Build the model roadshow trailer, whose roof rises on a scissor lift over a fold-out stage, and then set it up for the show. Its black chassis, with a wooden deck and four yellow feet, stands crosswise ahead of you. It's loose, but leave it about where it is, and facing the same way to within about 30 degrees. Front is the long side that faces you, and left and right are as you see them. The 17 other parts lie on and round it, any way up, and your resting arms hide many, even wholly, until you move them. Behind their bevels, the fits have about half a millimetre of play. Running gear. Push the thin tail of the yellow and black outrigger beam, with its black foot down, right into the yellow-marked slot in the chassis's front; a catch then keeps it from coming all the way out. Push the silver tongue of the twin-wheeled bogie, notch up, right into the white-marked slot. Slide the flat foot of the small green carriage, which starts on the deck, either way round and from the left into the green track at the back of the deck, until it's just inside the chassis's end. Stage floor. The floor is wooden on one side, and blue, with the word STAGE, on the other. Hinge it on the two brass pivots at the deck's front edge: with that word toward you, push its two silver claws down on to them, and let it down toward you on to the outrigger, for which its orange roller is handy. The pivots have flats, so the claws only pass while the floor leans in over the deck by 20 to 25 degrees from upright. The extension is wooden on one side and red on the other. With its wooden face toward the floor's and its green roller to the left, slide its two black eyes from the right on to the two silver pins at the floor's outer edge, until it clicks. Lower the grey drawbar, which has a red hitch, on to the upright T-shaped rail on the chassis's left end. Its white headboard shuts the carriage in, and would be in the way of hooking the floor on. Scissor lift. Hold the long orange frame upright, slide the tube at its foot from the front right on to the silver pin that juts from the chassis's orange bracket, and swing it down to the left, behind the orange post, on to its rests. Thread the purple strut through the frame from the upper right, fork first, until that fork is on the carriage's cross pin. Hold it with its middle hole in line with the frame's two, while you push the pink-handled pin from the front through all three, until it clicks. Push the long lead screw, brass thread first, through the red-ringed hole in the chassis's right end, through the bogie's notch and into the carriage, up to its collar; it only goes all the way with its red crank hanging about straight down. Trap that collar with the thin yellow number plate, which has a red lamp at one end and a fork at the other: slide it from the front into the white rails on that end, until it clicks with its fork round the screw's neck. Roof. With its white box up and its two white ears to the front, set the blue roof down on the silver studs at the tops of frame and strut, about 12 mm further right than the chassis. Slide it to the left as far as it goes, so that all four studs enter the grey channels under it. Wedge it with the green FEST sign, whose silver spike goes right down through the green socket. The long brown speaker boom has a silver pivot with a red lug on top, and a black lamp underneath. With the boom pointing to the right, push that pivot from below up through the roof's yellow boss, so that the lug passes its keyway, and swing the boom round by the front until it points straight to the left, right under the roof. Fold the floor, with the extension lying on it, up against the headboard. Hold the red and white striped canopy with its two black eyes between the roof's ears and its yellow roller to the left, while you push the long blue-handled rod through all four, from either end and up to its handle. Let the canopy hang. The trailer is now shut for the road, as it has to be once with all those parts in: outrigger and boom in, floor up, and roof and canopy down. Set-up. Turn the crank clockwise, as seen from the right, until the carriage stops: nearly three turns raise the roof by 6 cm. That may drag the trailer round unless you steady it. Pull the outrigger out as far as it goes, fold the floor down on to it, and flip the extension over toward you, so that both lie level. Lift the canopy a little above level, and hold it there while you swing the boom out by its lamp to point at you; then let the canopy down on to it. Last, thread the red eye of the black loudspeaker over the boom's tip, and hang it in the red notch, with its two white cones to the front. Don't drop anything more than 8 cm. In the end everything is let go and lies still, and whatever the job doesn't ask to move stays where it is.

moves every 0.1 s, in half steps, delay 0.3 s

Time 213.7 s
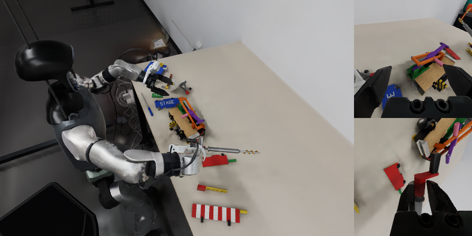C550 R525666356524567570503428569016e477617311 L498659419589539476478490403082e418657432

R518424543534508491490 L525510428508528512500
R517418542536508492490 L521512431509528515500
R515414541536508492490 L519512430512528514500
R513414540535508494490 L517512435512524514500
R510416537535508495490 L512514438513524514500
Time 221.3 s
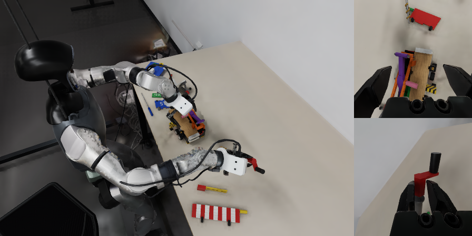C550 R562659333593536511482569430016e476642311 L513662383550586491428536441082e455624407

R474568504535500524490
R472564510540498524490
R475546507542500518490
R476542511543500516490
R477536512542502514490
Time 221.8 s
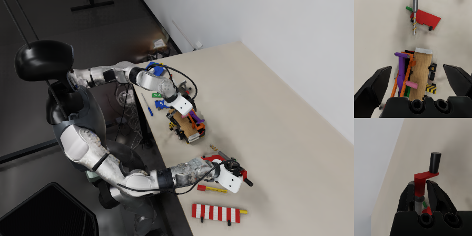C550 R557675331585549518465579450016e473650313 L513662383550586491428536441082e455624407

R481528514537500510490
R486518512530498506490
R493510517519496502490
R497508523509492500490
R499504528505490498490
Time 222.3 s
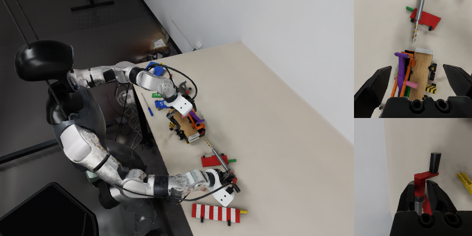C550 R553684331580553528454585473016e471655315 L513662383550586491428536441082e455624407

R503502528503490497490
R503500529502490494490e511498520
R501504529502490496490e510498522
R502500525502490496490
R505490513501492494490
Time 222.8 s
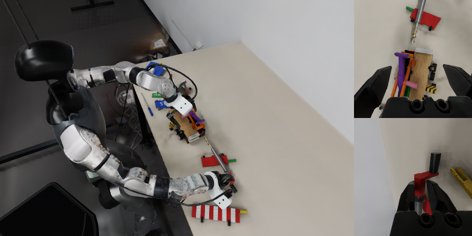C550 R552689334578553533452585479016e472654317 L513662383550586491428536441082e455624407

R504488515499492493490
R504484511497494492490
R504482511496494494490
R504482511498494495490
R504486511498494495490
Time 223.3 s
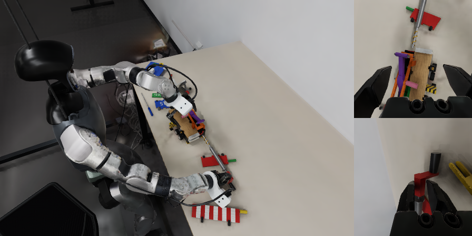C550 R552690335578553534451585479016e473654319 L513662383550586491428536441082e455624407

R502488510498494495490
R503490508
R502492505
R502496501
R502496501
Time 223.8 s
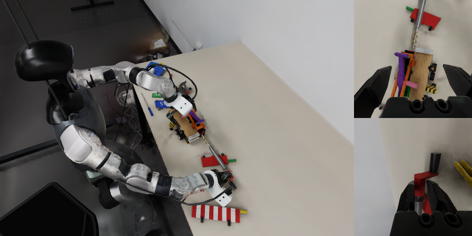C550 R553689336578552536454586477016e473654319 L513662383550586491428536441082e455624407

hold
hold
hold
R497502503502502501490
R493504506504502502490
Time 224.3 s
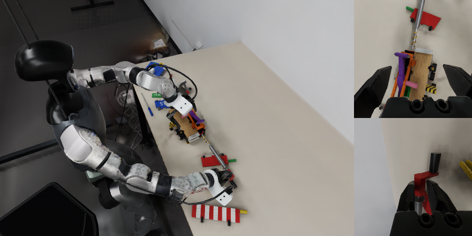C550 R553688336578551536455586477016e473654319 L513662383550586491428536441082e455624407

R492502508
R492504509
R491504511
R491504511
R493504512e491518520
R494504515e494516524
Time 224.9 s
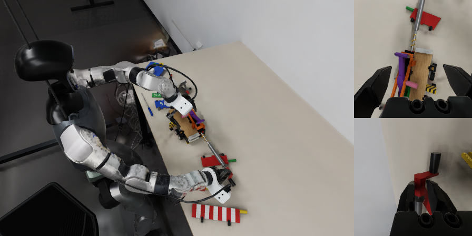C550 R552688339578550537455586478016e471657320 L513662383550586491428536441082e455624407

R495506511497498501490
R500500511
R497502516498494499490
R497504518
R497502518
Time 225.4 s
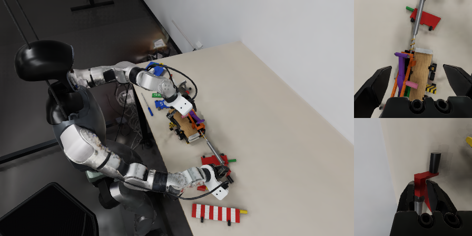C550 R551688342578550537455586479017e470659322 L513662383550586491428536441082e455624407

R498502519497496501490
R498500519498494499490
R499502517
R497502512
R499502508
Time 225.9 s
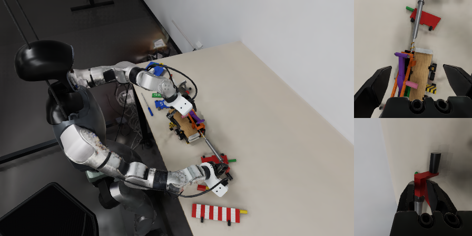C550 R550688345577550539455586477017e470659323 L513662383550586491428536441082e455624407

R499500506
R498502504
R498502504
R498502504
hold
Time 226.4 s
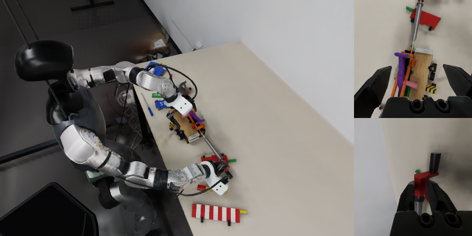C550 R550688346577550540455587477017e470659324 L513662383550586491428536441082e455624407

hold
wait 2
R496500509
R490502518
R486504522
R488502517
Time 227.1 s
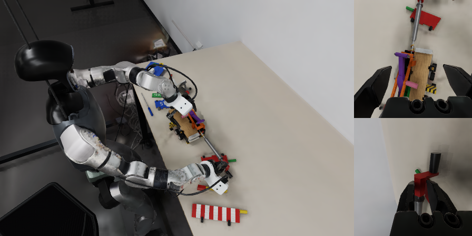C550 R550688347577550540456587477017e470660324 L513662383550586491428536441082e455624407

R488502519
R488502519
R487502520496500505490
R486504518495500507490
R490504513495500507490
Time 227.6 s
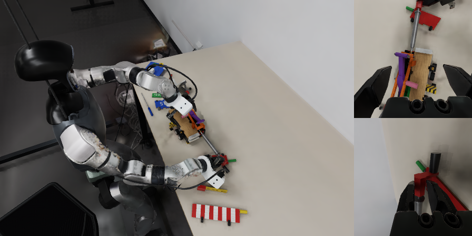C550 R547688353577550541456587477017e467663327 L513662383550586491428536441082e455624407

R491504511494502508490
R491504511493500510490
R489504515493500512490
R489504521494498513490
R489504519497498507490
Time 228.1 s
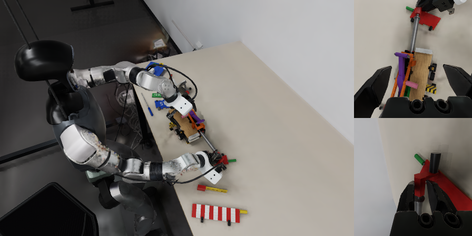C550 R546688355574555537451583474017e466664330 L513662383550586491428536441082e455624407

R495502507
hold
hold
hold
hold
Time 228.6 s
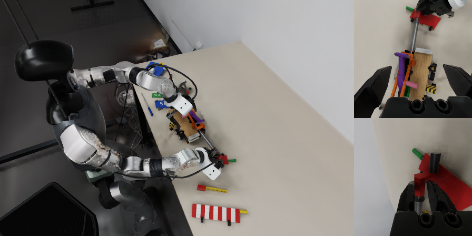C550 R544688357572559537448581472017e467664332 L513662383550586491428536441082e455624407

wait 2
R494502508492500514490
R488502517484500528490
R486502522480500537490
R486502522479500539490
R485504524480500537490
R484504526481500533490
R488504517489500521490
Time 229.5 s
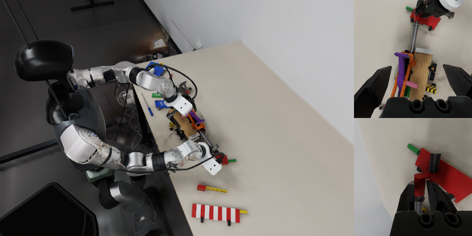C550 R542688360560574530435567465017e469661335 L513662383550586491428536441082e455624407

R489504515493500510490
R491500516
R489500521
R491500516
R494500513
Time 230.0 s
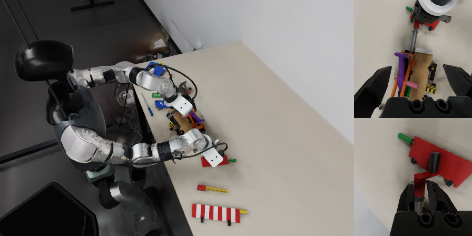C550 R540688364549584524426554461017e473656339 L513662383550586491428536441082e455624407

R493500510
R493500512
R493500512
R497500507
R498500504
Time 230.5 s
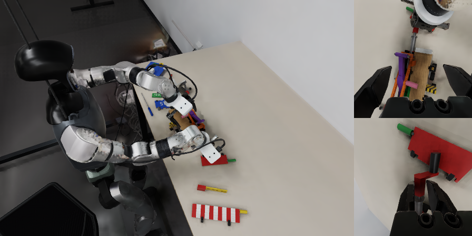C550 R538688368548584525426554460017e472657341 L513662383550586491428536441082e455624407

hold
hold
L500494530497500492460
L501490559494500484460
L502486577491500476460
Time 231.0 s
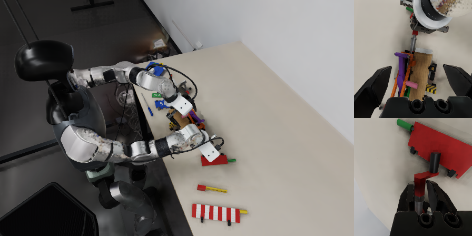C550 R538688368548584524426554461017e472657342 L513662383550586491428536441082e454625410

L500488530492506483460
L490486533495504482463
L479486543498504480479
L469486567500500476500
L481484533499504482500
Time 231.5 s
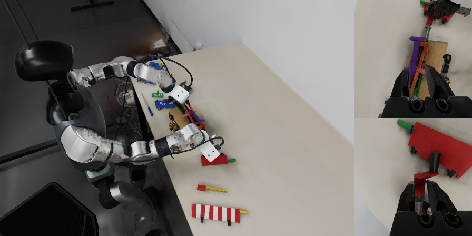C550 R538688368548584524426554460017e472657342 L512661398561579489434542438001e447628422

L483496530502502481500
L482508542505500478500
L475518568511496474500
L481526555514498473500
L486540542513500475500
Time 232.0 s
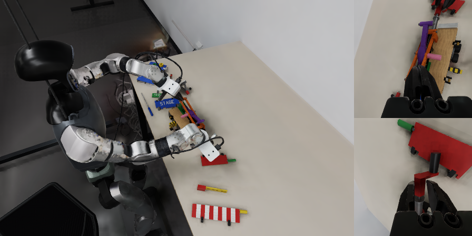C550 R538688368548584524426554460017e472657342 L507663410569572492440550437000e438632432

L489550536512500477500
L490552533511500479500
L495546522510502482500
L499538517508502486500
L498532519507500490500
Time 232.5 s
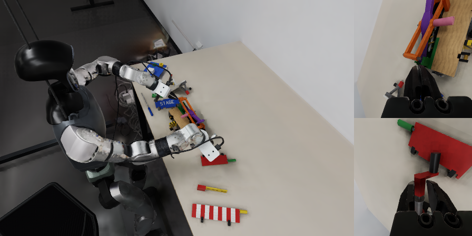C550 R538688368548584524426554460017e472657342 L502675421580560499451564442000e427640437

L498526514505500493500
L506520507
L512514503e504520491
L513514501e507520490
L514508504
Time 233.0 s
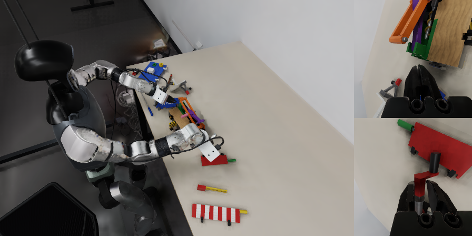C550 R538688368548584524426554460017e472657342 L502682424583556501454569445000e424645437

L515504505
L514506502
L513504501
L508502501
hold
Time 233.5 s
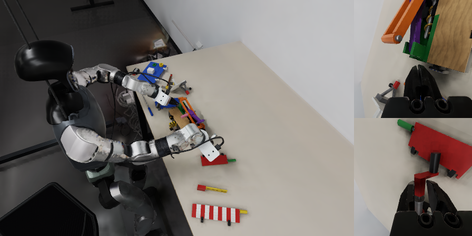C550 R538688368548584524426554460017e472657342 L505685424583556501454569445000e425647435

hold
hold
L500498496
hold
L503496493499502497500
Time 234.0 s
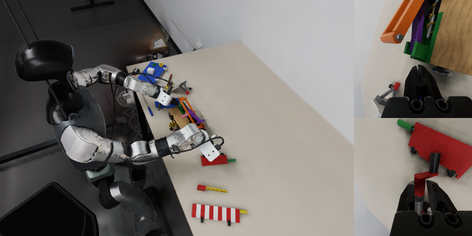C550 R538688368548584524426554460017e472657342 L506685424583556501454569445000e426647435

L507494490
L508496492
L507496494499498497500
L507496494
L506496496
L504496495
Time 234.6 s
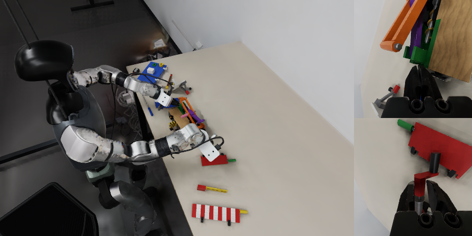C550 R538688368548584524426554460017e472657342 L507685423583555501454570445000e427648434

L504494495
L504494495
L504496495
L504496495
L502494494
L502494494
L502496494
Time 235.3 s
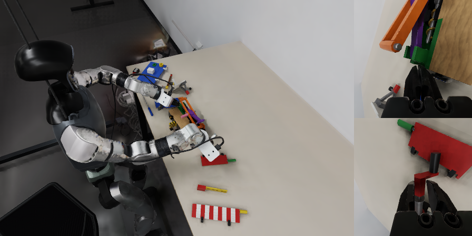C550 R538688368548584524426554460017e472657342 L507685423583555502455570444000e427648434

L502496494
L500498496
hold
hold
hold
L498504504
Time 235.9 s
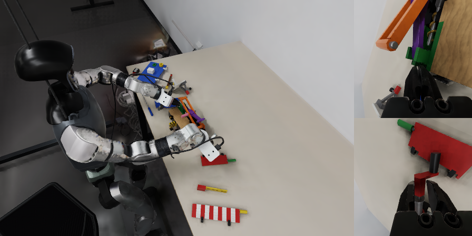C550 R538688368548584524426554460017e472657342 L508684422584554501455570444000e428648434

L499504502
L499502502
L498504504
L498502504
hold
R498500506508500486490 L498502504
R496500509516500472490 L498502506
R494500513521500461490 L497502507
R494496513522498459490 L497502507
R494498515522498459490 L498502506
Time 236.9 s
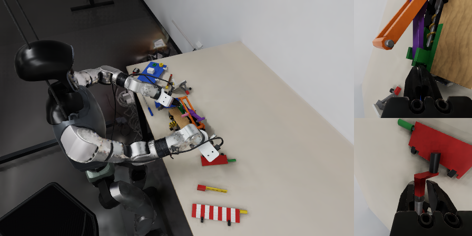C550 R538688369554580527430560463017e469660341 L508684422584554501455570445000e428648434

R492498518522498459490 L497502503
R489500519516498468490
R488500523511498479490
R487502525507498490490
R487502520
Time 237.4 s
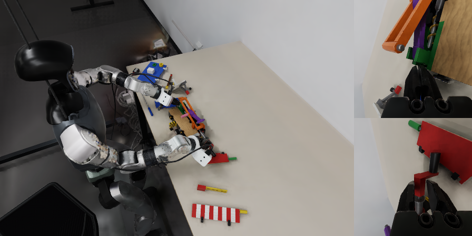C550 R537688371576554537453584474016e459668339 L507684423584554501455570445000e427648434

R488502519
R486502522
R488502519
R488504519
R486502522
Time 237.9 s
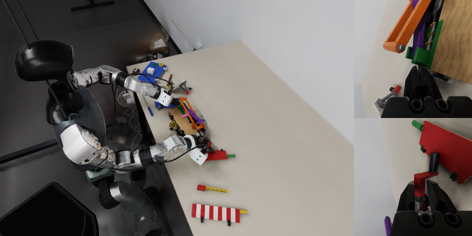C550 R536688373578551538455586476016e456669340 L507684423584555501455570445000e427648434

R485504524
R485502524
R489502519
R490504518
R492504514
